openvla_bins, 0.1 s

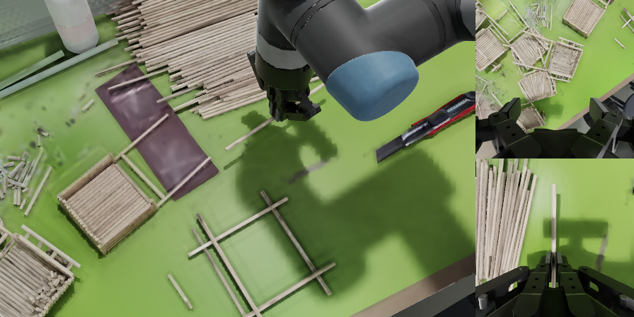R 59 -71 840, 0 41 91, 60 73 -33, 5. L -313 64 506, -2 44 90, 96 25 -11, 85. Camera 792, 0 -42 -91

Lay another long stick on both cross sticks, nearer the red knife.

126 139 123 128 118 108 0 128 128 128 128 128 128 255
